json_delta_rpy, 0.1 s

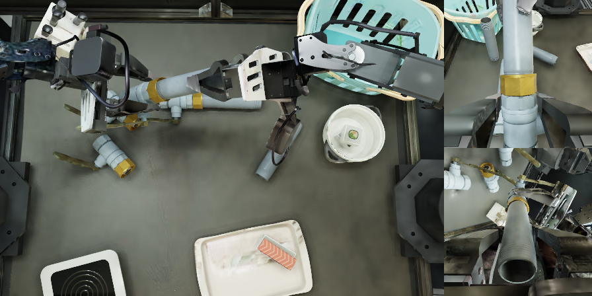R 193 20 238, 2 86 -51, -46 46 76, 33. L 191 100 178, -1 -84 -55, -100 1 1, 36. Camera 15 -5 734, 15 -2 -99, 1 -100 2

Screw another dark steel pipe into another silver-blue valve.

{"right": {"position": {"x": 0.2, "y": 0.2, "z": 0.4}, "grip": 0.00}, "left": {"grip": 0.00}}
